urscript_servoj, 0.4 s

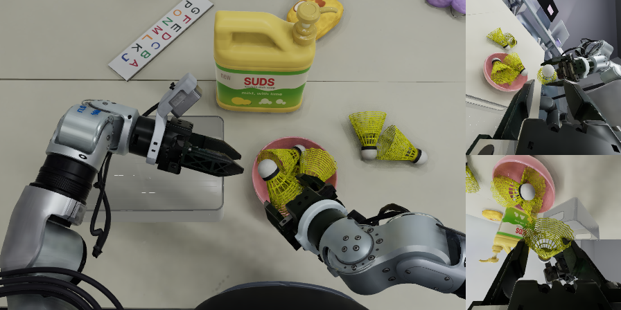R joints -67 -55 52 -36 -79 -49 54, 274 -22 150, 60 39 -69, -67 73 -16, 48. L joints -66 43 -33 35 -52 57 -82, 299 46 181, -13 -97 -21, -65 -7 75, 45. Camera 77 31 742, 38 3 -92, 8 -100 0
servoj([-1.1714, -0.9642, 0.9018, -0.6340, -1.3722, -0.8619, 0.9341]) # right
rq_move(106) # right
servoj([-1.1530, 0.7504, -0.5830, 0.6057, -0.8993, 0.9908, -1.4252]) # left
rq_move(113) # left

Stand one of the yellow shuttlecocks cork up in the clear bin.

servoj([-1.1714, -0.9629, 0.9018, -0.6341, -1.3732, -0.8619, 0.9347]) # right
rq_move(129) # right
servoj([-1.1504, 0.6938, -0.5565, 0.5849, -0.9348, 1.0544, -1.3316]) # left
rq_move(115) # left
